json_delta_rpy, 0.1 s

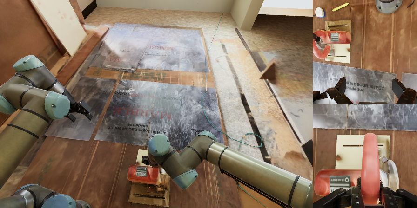R 233 29 164, 15 3 -99, -2 -100 -3, 30. L 339 381 362, 0 -30 -95, 0 95 -30, 86. Camera -79 13 974, 67 5 -75, 9 -100 2

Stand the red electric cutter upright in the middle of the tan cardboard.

{"right": {"position": {"x": -0.1, "y": -0.1, "z": 1.3}, "grip": 0.00}, "left": {"grip": 0.98}}
